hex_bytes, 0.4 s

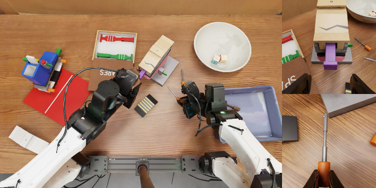R 179 743 203, -46 78 43, 80 15 57, 13. L -20 607 237, 50 49 72, 81 2 -58, 41. Camera 816, 1 95 30, 100 -1 0

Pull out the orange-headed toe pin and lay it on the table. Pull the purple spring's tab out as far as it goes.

7298338BA72683C7AAFFF80180180D800800800928
